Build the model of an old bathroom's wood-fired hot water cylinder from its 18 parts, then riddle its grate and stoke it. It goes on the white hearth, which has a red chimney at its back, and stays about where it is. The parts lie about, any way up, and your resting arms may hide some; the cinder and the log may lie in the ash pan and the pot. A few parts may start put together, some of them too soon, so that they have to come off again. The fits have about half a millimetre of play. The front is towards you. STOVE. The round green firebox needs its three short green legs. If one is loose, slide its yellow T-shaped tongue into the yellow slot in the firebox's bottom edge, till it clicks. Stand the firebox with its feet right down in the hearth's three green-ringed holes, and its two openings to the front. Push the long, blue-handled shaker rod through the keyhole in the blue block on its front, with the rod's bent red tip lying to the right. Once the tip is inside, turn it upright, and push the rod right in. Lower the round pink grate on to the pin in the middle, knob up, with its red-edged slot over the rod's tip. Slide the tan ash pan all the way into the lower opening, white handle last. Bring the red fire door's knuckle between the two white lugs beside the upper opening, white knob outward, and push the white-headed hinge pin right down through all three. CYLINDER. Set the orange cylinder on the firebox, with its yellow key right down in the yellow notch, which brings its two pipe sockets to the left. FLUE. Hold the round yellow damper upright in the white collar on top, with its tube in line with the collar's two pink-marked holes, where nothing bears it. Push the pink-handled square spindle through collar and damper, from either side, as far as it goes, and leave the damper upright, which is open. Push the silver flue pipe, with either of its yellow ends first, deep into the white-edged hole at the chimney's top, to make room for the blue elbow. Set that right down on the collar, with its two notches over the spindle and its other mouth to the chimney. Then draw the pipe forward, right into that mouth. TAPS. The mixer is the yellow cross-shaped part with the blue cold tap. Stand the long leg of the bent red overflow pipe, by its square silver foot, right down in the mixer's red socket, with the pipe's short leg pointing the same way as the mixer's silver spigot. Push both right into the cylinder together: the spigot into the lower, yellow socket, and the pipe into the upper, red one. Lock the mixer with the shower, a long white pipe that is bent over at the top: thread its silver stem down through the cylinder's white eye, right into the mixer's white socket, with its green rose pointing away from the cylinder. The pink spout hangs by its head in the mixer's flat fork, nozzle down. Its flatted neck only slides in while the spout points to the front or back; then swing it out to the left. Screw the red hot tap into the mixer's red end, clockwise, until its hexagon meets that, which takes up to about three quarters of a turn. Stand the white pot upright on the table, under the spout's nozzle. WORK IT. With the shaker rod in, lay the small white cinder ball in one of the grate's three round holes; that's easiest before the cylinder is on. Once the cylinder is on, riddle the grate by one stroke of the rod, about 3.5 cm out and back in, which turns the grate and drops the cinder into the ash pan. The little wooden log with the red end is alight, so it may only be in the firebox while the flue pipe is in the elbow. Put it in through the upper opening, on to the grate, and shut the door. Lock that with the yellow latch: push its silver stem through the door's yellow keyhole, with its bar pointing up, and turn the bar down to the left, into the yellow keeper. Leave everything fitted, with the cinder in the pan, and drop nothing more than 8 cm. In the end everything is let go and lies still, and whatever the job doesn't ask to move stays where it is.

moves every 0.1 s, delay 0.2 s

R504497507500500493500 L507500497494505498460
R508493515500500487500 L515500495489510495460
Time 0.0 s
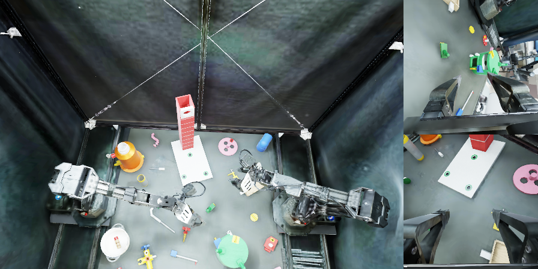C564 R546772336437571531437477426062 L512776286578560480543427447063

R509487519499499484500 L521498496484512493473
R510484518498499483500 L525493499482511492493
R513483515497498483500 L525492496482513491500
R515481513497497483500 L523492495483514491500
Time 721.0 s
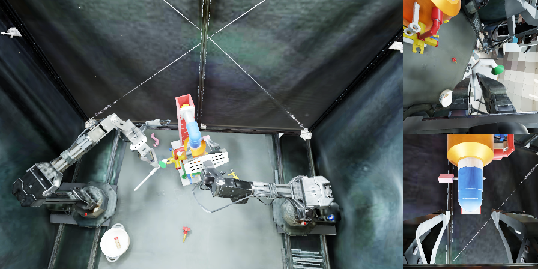C564 R503707347473546584595500530061 L469719326564555446532417454010

L504486509506513484492
L504486510507513483492
L504486510507513483492
L504487510506512483492
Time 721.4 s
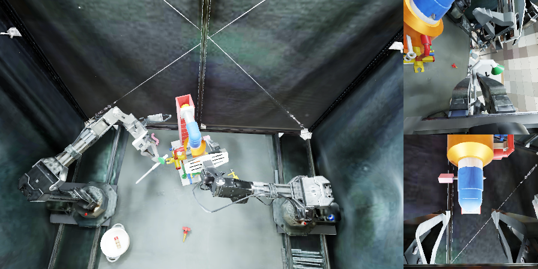C564 R503707347473546584595500530061 L472714329566547441507419442010

L503488511506512483492
L503489511506512482492
L503488512506511481492
L503489512506511481492
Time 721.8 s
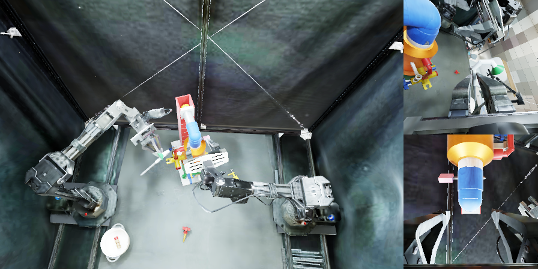C564 R503707347473546584595500530061 L474710332566539436481426435010

L502490513506510481492
L502491513506510481492
L502492513506510481492
L502493514506509481492
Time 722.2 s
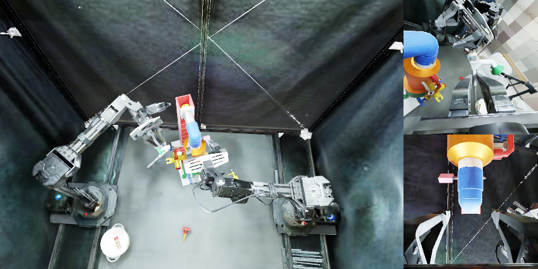C564 R503707347473546584595500530061 L477707337565531431457439433010

L501493515506509480492
L501494516505508480492
L500494516505508479492
L500496517505507479492
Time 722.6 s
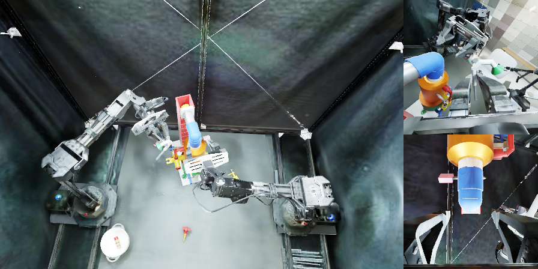C564 R503707347473546584595500530061 L479705341564523427440455434010

L499497518505507479492
L499498518505506479492
L498498516504506480492
L497498511503504486492
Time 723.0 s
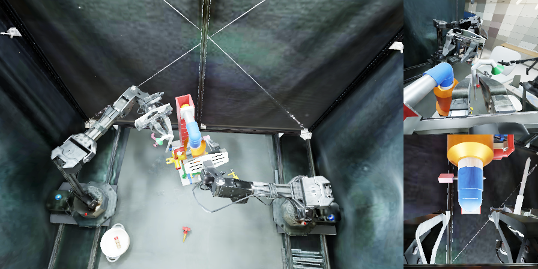C564 R503707347473546584595500530061 L481705348562512422425480437010

L496502507500503491492
L495504504500502493492
L494505504500502495492
L494506503499502496492
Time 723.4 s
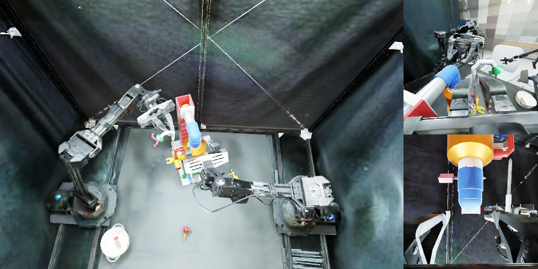C564 R503707347473546584595500530061 L482706352560505420420494440010

L494507503498501496492
L494505502498501496492
L494502500
L494498498499501499492
